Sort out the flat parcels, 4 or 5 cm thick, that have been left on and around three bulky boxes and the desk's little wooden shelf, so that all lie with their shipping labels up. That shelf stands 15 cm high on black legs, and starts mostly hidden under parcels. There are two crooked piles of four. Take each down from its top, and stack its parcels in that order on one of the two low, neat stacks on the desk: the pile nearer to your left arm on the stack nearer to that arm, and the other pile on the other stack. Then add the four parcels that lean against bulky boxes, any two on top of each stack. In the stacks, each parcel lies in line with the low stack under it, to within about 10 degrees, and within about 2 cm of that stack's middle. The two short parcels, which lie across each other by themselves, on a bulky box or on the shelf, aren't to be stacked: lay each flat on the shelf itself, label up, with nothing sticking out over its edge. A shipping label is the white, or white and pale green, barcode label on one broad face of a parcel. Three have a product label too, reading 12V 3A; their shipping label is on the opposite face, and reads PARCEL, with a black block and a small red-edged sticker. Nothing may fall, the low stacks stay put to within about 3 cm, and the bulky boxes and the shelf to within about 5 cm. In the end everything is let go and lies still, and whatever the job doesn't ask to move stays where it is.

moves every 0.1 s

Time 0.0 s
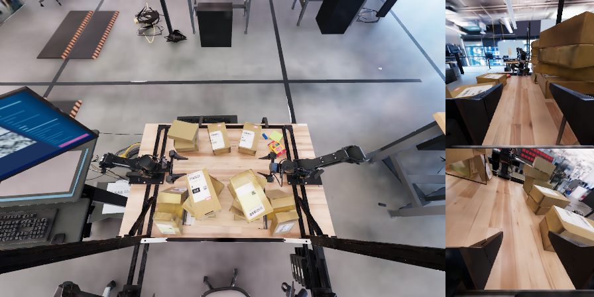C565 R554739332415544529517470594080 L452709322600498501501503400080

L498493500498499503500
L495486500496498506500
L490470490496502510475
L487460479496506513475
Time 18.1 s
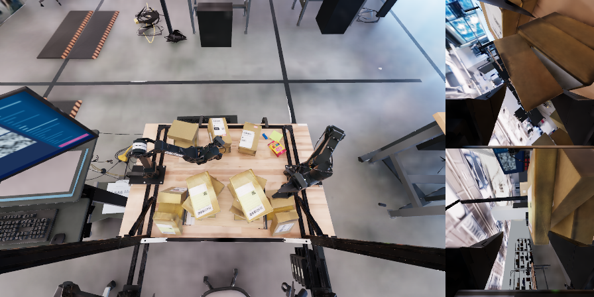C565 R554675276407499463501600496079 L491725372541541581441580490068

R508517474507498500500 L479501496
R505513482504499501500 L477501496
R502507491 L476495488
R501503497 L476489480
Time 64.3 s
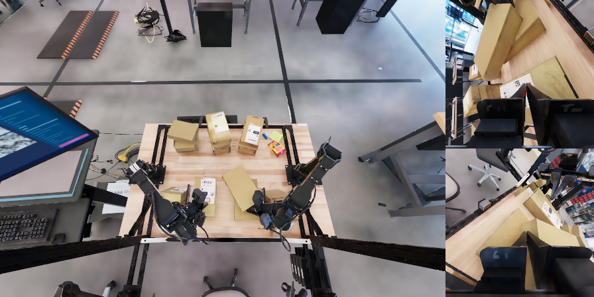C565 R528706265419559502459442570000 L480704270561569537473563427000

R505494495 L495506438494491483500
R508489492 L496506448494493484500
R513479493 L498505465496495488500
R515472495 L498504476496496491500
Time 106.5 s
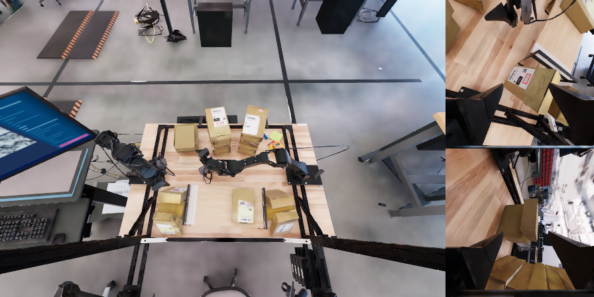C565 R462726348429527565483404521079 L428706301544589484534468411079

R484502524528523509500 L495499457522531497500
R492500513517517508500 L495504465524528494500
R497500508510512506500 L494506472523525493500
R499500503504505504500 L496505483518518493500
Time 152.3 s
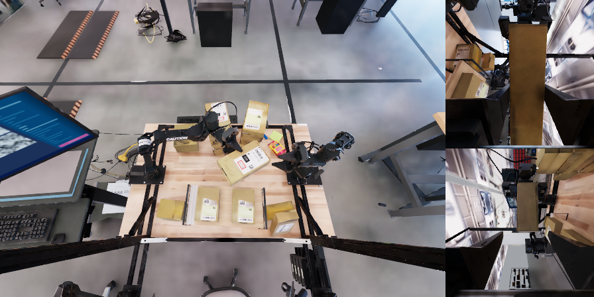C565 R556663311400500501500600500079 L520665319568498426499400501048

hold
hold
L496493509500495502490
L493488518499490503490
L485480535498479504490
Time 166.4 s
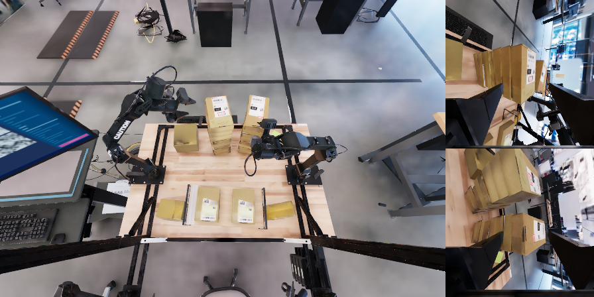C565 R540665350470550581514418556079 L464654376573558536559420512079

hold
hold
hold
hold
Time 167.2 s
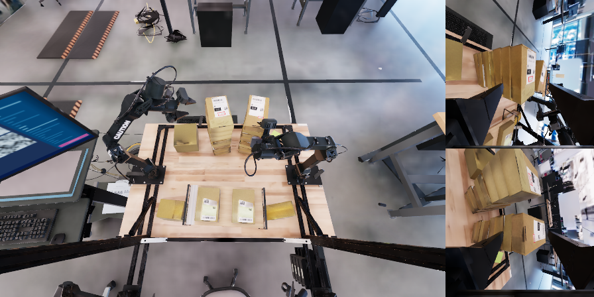C565 R540665350470550581513418556079 L464654376573558536559420511079

hold
hold
hold
hold
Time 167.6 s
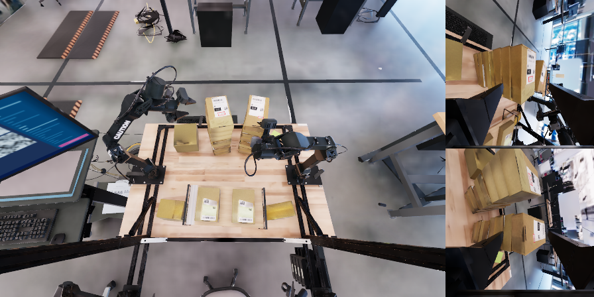C565 R540665350470550581513418556079 L464654376573558536559420511079

done
